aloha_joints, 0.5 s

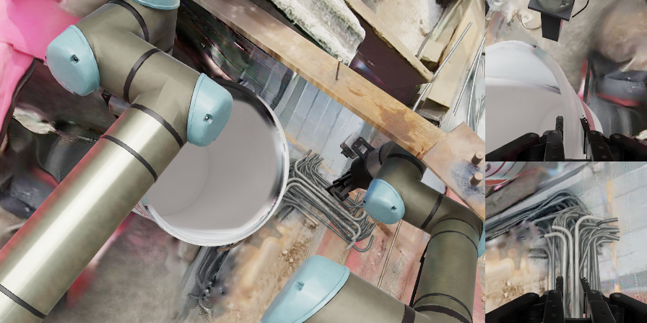R joints 89 -45 85 -120 -69 99, 654 8 48, -16 36 -92, 96 -15 -23, 21. L joints 88 -87 90 -76 -88 -17, 434 333 391, -30 5 -95, -24 96 12, 21. Camera 189 -23 1242, 32 19 -93, 52 -85 0
[1.528, -1.525, 1.567, -1.322, -1.542, -0.295, 0.24, 1.554, -0.780, 1.487, -2.099, -1.207, 1.729, 0.24]

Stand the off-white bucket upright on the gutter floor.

[1.498, -1.526, 1.561, -1.314, -1.560, -0.321, 0.00, 1.554, -0.780, 1.487, -2.099, -1.207, 1.729, 0.22]
